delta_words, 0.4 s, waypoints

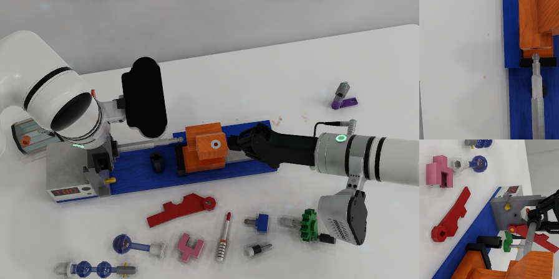R 38 641 322, -84 43 32, -40 -90 16, 0. L -162 672 326, -4 96 26, 15 26 -95, 26. Camera 785, 0 89 46, 100 0 0

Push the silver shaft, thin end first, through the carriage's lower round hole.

R left 3 up 3 near 1 tipaway 0 L right 3 down 2 away 1 tipaway 0 close 26
